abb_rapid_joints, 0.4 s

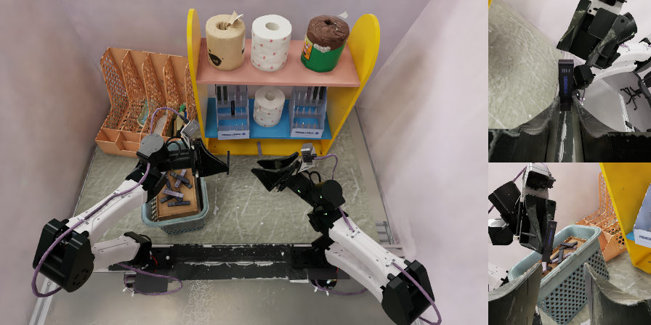R joints 32 42 17 44 -23 35, 200 -78 293, 53 79 31, 82 -38 -43, 46. L joints -29 65 39 29 54 -43, 204 24 286, 14 -99 2, -75 -9 65, 12. Camera -178 -8 951, 51 -3 -86, -1 -100 3
T_ROB_R: MoveAbsJ [32.0,42.2,17.4,44.1,-23.1,35.3], vmax, fine, tool0;
T_ROB_R: g_MoveTo 46.1;
T_ROB_L: MoveAbsJ [-28.7,65.2,39.4,28.7,54.3,-43.0], vmax, fine, tool0;
T_ROB_L: g_MoveTo 12.5;

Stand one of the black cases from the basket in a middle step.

T_ROB_R: MoveAbsJ [29.1,42.5,17.2,46.2,-33.4,44.0], vmax, fine, tool0;
T_ROB_L: MoveAbsJ [-30.3,73.6,38.0,50.8,63.1,-48.1], vmax, fine, tool0;
T_ROB_L: g_MoveTo 0.0;
